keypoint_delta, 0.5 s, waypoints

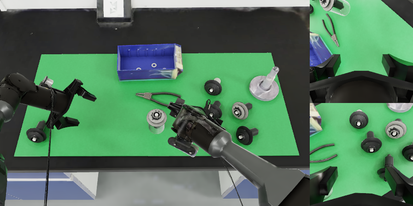R 120 713 362, 24 84 49, 87 5 -50, 81. L -228 719 389, 56 81 17, -59 54 -61, 81. Camera 849, -1 87 50, 100 1 0

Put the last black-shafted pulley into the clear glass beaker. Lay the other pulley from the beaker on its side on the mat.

R421485484451485501483482562 L397495465381507549461559468
